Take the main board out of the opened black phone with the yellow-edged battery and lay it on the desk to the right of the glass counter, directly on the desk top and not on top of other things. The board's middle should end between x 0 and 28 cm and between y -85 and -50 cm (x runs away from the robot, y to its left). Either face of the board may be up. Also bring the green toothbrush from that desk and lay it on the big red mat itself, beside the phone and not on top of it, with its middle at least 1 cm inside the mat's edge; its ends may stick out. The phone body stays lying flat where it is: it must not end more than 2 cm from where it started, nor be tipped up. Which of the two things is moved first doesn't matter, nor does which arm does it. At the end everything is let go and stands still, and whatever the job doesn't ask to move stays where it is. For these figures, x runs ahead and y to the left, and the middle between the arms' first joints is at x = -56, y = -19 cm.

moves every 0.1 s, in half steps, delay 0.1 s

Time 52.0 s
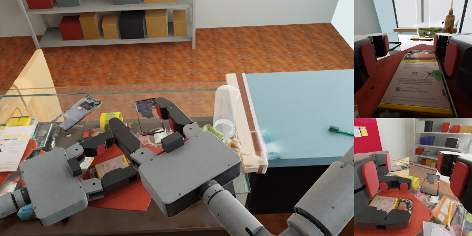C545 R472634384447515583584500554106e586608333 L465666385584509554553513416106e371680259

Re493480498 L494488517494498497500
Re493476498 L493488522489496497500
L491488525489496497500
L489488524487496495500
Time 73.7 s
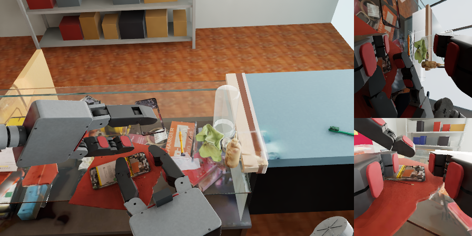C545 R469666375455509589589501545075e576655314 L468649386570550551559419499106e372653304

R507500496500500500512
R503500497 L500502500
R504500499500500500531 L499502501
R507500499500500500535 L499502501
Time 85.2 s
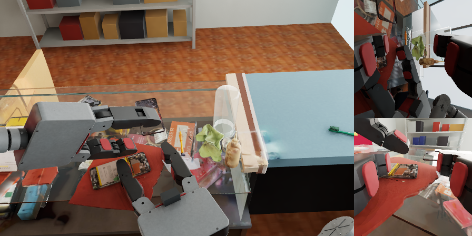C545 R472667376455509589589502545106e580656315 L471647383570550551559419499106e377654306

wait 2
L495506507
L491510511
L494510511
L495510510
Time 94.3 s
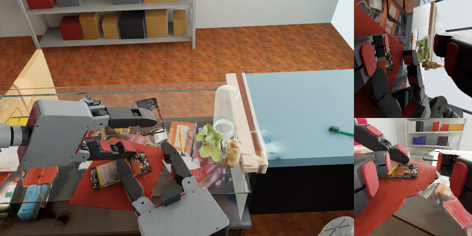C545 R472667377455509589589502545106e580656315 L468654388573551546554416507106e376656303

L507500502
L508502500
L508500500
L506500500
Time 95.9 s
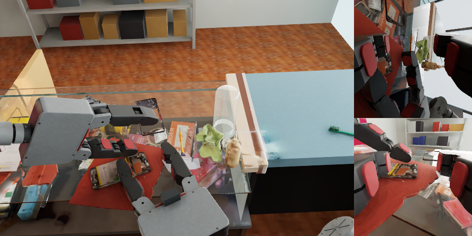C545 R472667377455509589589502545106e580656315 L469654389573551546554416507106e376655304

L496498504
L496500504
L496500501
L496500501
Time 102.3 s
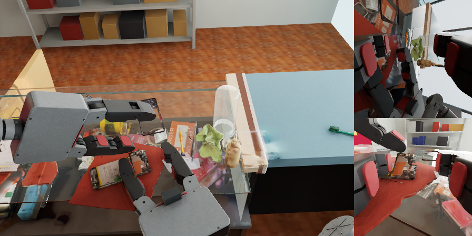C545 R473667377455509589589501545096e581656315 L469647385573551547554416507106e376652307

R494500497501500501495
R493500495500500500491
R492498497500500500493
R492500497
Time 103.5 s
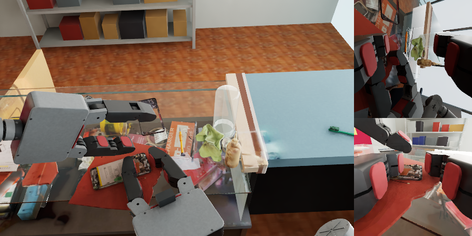C545 R470667376456509589590501544057e577656314 L469647385573551546554416507106e376652307

R493498498500500503493
R494498497499500501493
R494500500500500500495
R496500501500500500496
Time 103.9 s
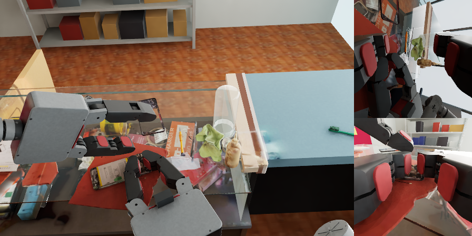C545 R469667376456509589590500544033e576656313 L469647385573551546554416507106e376652307

R497500503499500501491
R498498504500500503491
R497498503500500503491
R497498503499500501496
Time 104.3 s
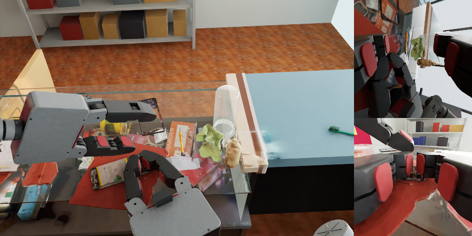C545 R468667376456509589590500544018e576656313 L469647385573551546554416507106e376652307

R496500501500500500491
R497498500500500500496
hold
hold
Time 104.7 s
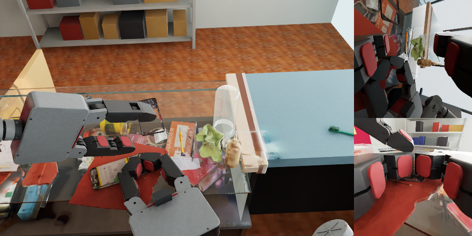C545 R468668377456509590590500544002e576656313 L469647385573551546554416507106e376652307

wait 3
R500496497
R502492496500498503505
R503490486501500501523
R504492478504500502523
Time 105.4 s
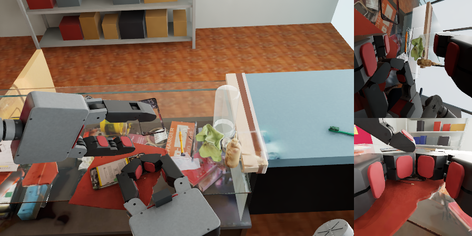C545 R468667376456509589590500544004e576656313 L469647385573551546554416507106e376652307

R502496482503500503520
R499500482501500501540
R498500474503500500540
R498496474504500502509
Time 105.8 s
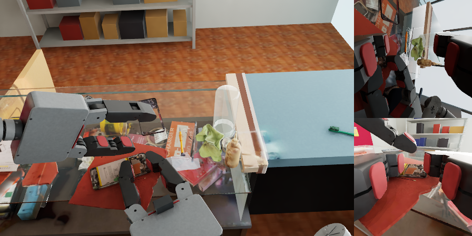C545 R469667371456507589590500545037e575657311 L469647385573551546554416507106e376652307

R498498474501500501523
R499500487
R496500487500500500540e498516483
R495500483501500501540e497520479
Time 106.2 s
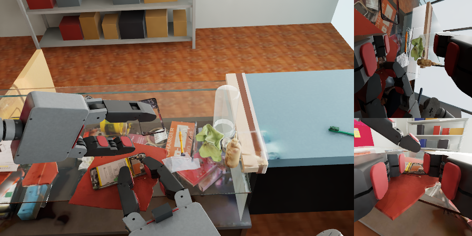C545 R468667367455506589589500545067e573659309 L469647385573551546554416507106e376652307

R495500483501500501508
R494500484500500500512
R494500484
R496500487500500500507
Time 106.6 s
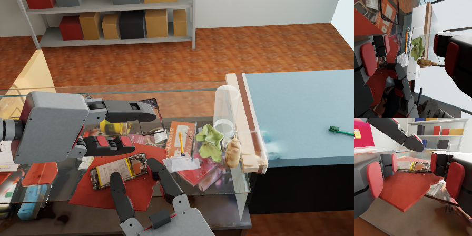C545 R467667364455505589589501545084e572662306 L469647385573551546554416507106e376652307

R496500490500500500509e499516482
R498500491e502518482
R496502490501500501519
R496500493501500501525
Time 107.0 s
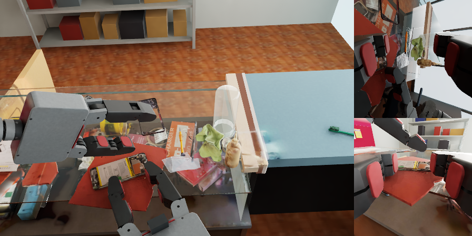C545 R466667361455505589589500545093e571664303 L469647385573551546554416507106e376652307

R496500493
R496500493
R496502493
R497500494e501516483
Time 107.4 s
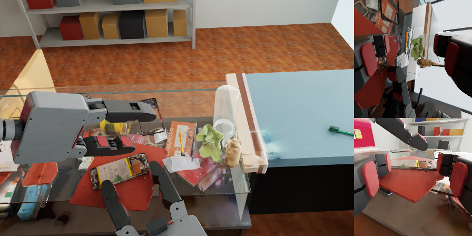C545 R465667360455505589589500545106e570665301 L469647385573551546554416507106e376652307

R496500493e502516482
R496502493
R497502494
R499500496
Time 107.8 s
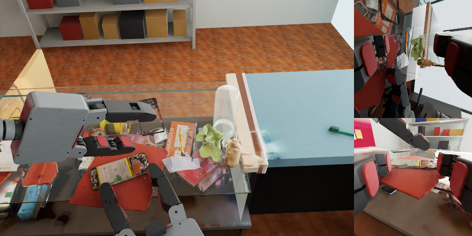C545 R465667358455505589589501545106e570667299 L469647385573551546554416507106e376652307

R497502497
R496504498e502512487
R496504498e502512485
R497504497
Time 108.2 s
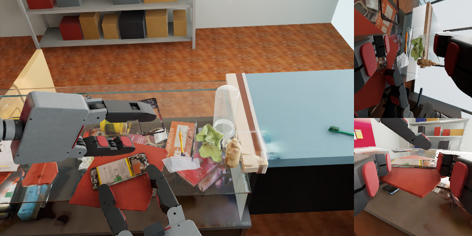C545 R464668357455504589589501545106e570668297 L469647385573551546554416507106e376652307

hold
hold
hold
R496500501 L498502504
R490502501 L497504508
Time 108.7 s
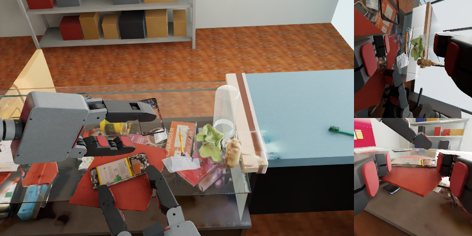C545 R463668357455504589589501545106e570669296 L469647385573551546554416507106e376652307

R491502505 L497504508
R491500508 L497506508
R494500511 L495508507
R494500511 L497508506
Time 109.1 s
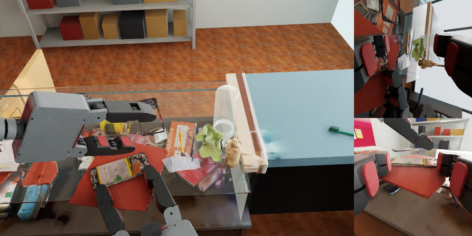C545 R462669358455505589589500545106e569668296 L469649386573551546554416507106e376652307

R497500508 L498506504
R497500506 L497506506
R497500506499500499500 L497506506
R497500506 L498506504
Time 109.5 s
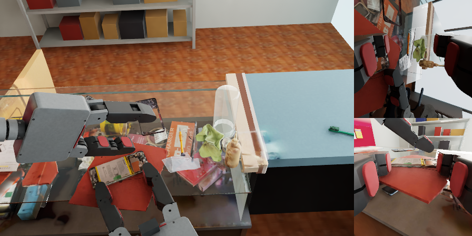C545 R461669360455505589589500545106e569668297 L468650387573551546554416507106e376653306

R497500506 L498504504
R498500504 L498504504
R498498504 L499506501
R498500504 L497506503
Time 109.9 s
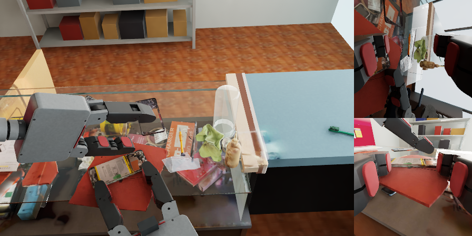C545 R460669361455505589589500545106e569667297 L468651388573551546554416507106e376653306

L498504504
R499500501 L498502504
R497500503 L499504501
L499504501
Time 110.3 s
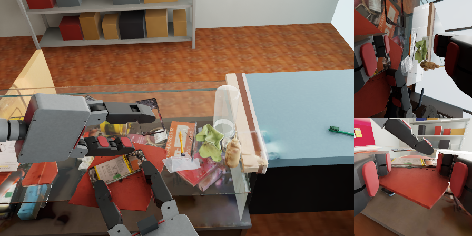C545 R460669362455505589589500545106e569667298 L468652389573551546554416507106e375654305

R500500503 L498504504
L500504503
R499498501 L499504501
R499500501 L499504501
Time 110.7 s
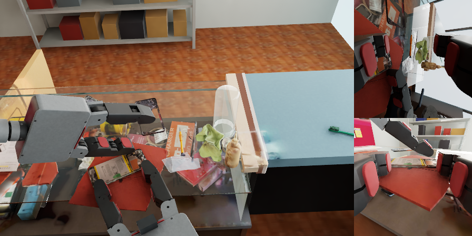C545 R460669362455505589589500545106e569667298 L467653389573551546554416507106e375654305

R500500503 L500504503
L498504504
hold
hold
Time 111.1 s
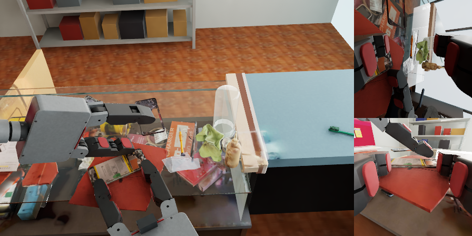C545 R460669362455505589589500545106e569667298 L467654389573551546554416507106e375655305

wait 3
L500504500
L500508500
L500508500
L501506499
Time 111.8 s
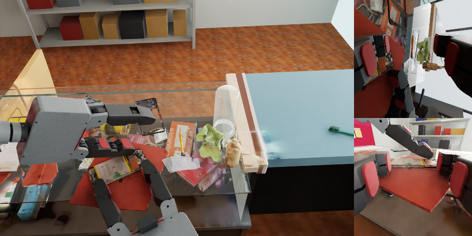C545 R460669362455505589589500545106e569667298 L467654390573551546554416507106e375655304

L502504496
L503502494
L506500495
L505502493
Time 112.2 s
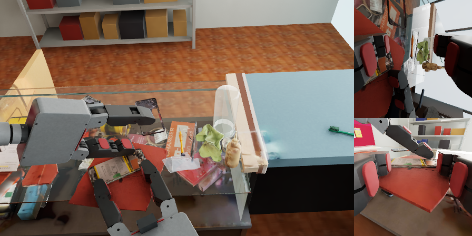C545 R460669362455505589589500545106e569667298 L467655389573550546554416506106e375656303

L503502494
L506502495
L503496497
L499494501
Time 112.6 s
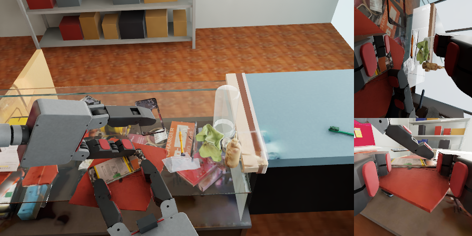C545 R460669362455505589589500545106e569667298 L468655389573550547554416506106e376656303

L497498503
L497498506
L497500508
L498500507
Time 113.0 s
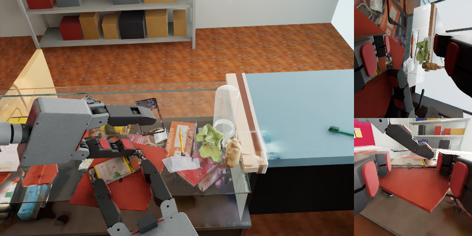C545 R460669362455505589589500545106e569667298 L468655389573551546554416507106e376656304

L498500504
L497500506
L498500504
L500498503
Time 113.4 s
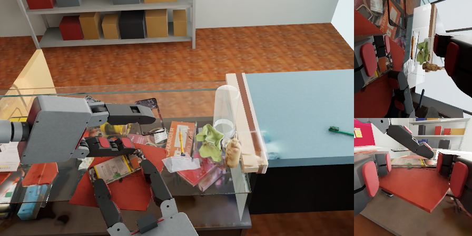C545 R460669362455505589589500545106e569667298 L467655390573551546554416507106e376655304

L500500503
L498500504
L498500504
L498500504
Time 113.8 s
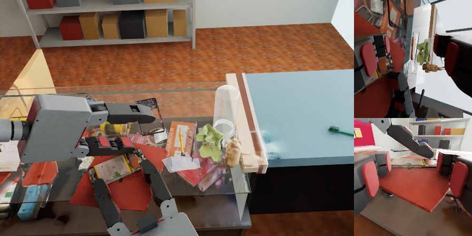C545 R460669362455505589589500545106e569667298 L467655391573551546554416507106e376655305

L497500503
L497500503
L498500504
hold
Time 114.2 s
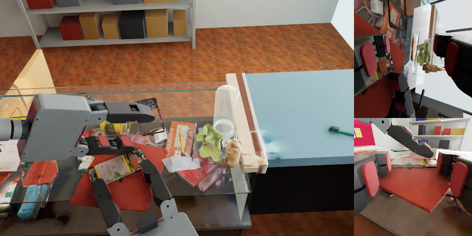C545 R460669362455505589589500545106e569667298 L467655392573551546554416507106e376654305

L499500501
L498500504
hold
hold
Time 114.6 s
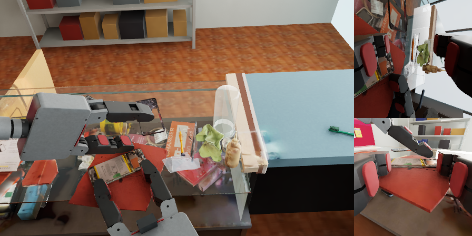C545 R460669362455505589589500545106e569667298 L466655393573551546554416507106e375654305

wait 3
L502502496
L503502492
L505504493
L503506494
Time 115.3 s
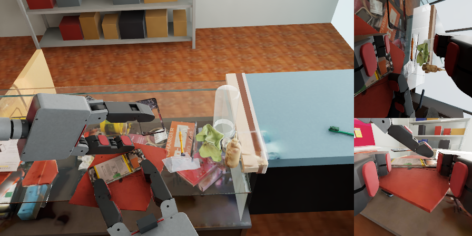C545 R460669362455505589589500545106e569667298 L467654392573551546554416506106e375655305

L502504496
L502502496
L503502494
L502502493
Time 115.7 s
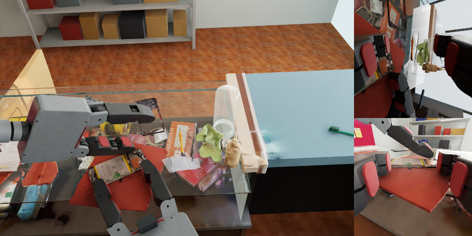C545 R460669362455505589589500545106e569667298 L467655391573550546554416506106e376655304

L502500493
L502500496
L500498497
L500494497
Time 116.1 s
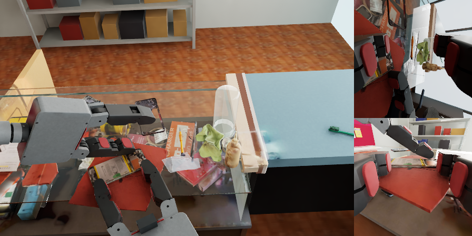C545 R460669362455505589589500545106e569667298 L467655390573550546554416506106e376656304

L501494499
L500496500
L498498504
L498500504
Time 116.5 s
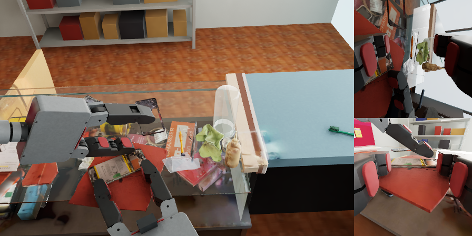C545 R460669362455505589589500545106e569667298 L467654390573551546554416507106e376655304

L498500504
L498500504
L498500504
L498500504
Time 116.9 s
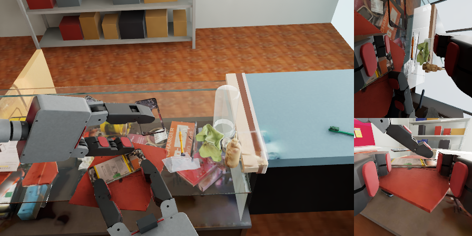C545 R460669362455505589589500545106e569667298 L467654391572551546554416507106e376655305

hold
L499500501
L498500504
L498500504
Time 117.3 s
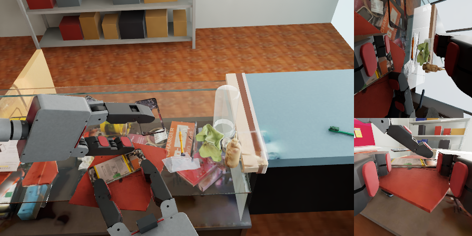C545 R460669362455505589589500545106e569667298 L467655391573551546555416507106e376654305

L498500504
L498500504
L498500504
L498500504
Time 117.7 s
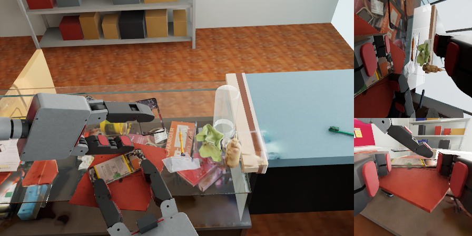C545 R460669362455505589589500545106e569667298 L466655392573551546555416507106e375654305

hold
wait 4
L499504499
L497506497
L497504497
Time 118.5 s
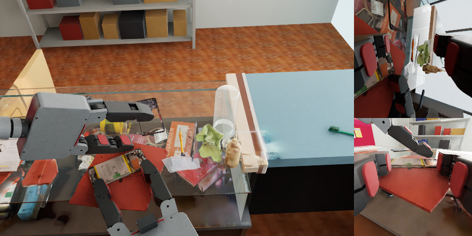C545 R460669362455505589589500545106e569667298 L466655393573551546554416507106e375654305

L497506497
L499506499
hold
L501502499
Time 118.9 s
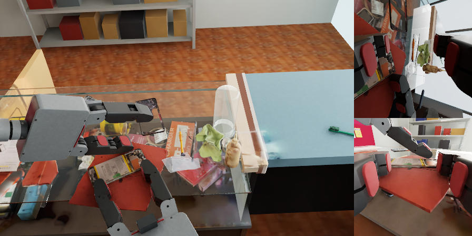C545 R460669362455505589589500545106e569667298 L466655393573550546554416507106e375655304

L502502496
L502502496
L502502496
L502502496
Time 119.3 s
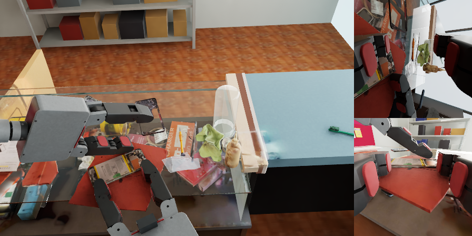C545 R460669362455505589589500545106e569667298 L466655392573550546554416506106e375655304

L503502494
L503502494
L502502496
L502502496
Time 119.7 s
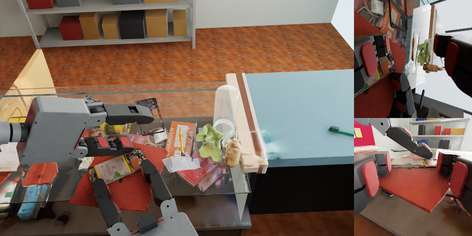C545 R460669362455505589589500545106e569667298 L466655391573550547554416506106e375656303

hold
L500500497
L500498497
L500498497
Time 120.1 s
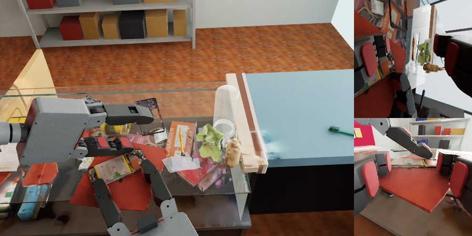C545 R460669362455505589589500545106e569667298 L466655391573550547554416506106e375656303

L503496497
L503496497
L500496497
L500496497
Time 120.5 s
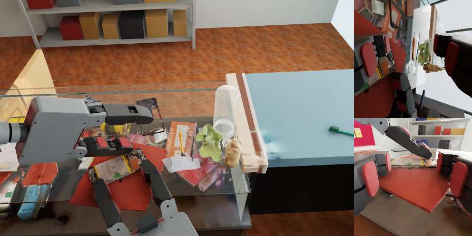C545 R460669362455505589589500545106e569667298 L466655391572551547555416506106e375656304

L503494497
L503494497
L501492499
L501492499
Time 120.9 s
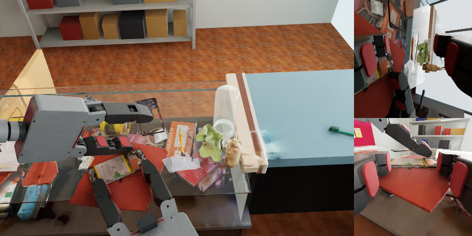C545 R460669362455505589589500545106e569667298 L466653391572551547555416506106e375655304

L502492496
L502496496
hold
hold
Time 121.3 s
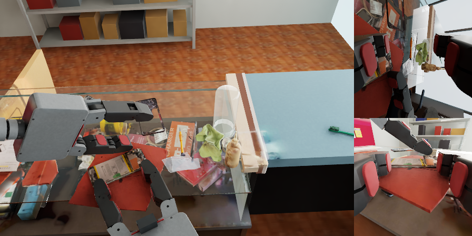C545 R460669362455505589589500545106e569667298 L466652391572551547555416506106e375654305

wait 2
L499500499
L496498498
L494498497500496500500
L492498497500492500500
L492500497500492500500
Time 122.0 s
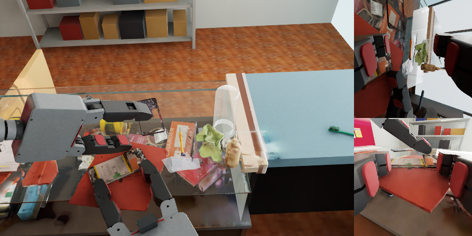C545 R460669362455505589589500545106e569667298 L465651390572550548554416507106e375654305

L493502498500492500500
L496500498
L496502498497496500500
L494502500
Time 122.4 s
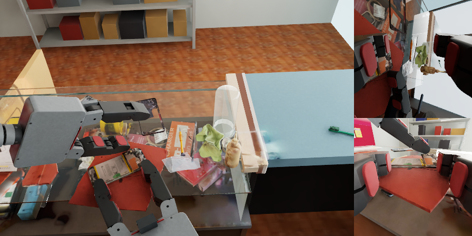C545 R460669362455505589589500545106e569667298 L464651390569550552554416509106e375655304

L494500500500496500500
L496502498500494500500
L496502498
L496502498500496500500
